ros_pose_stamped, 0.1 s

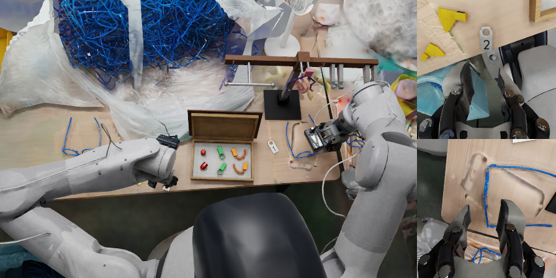R 411 -297 81, -20 36 -91, 93 35 -7, 39. L 279 196 81, -2 0 -100, -27 -96 0, 35. Camera 45 54 1144, 34 0 -94, 2 -100 0
right_pose: {position: {x: 0.4109, y: -0.2966, z: 0.0808}, orientation: {x: -0.562, y: -0.800, z: -0.092, w: 0.189}}
right_gripper: {position: 0.0389}
left_pose: {position: {x: 0.2791, y: 0.1962, z: 0.0811}, orientation: {x: 0.990, y: -0.137, z: -0.010, w: 0.001}}
left_gripper: {position: 0.0347}

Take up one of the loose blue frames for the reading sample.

right_pose: {position: {x: 0.4108, y: -0.2962, z: 0.0570}, orientation: {x: -0.559, y: -0.802, z: -0.091, w: 0.190}}
right_gripper: {position: 0.0453}
left_pose: {position: {x: 0.2789, y: 0.1963, z: 0.0811}, orientation: {x: 0.991, y: -0.137, z: -0.010, w: 0.001}}
left_gripper: {position: 0.0360}
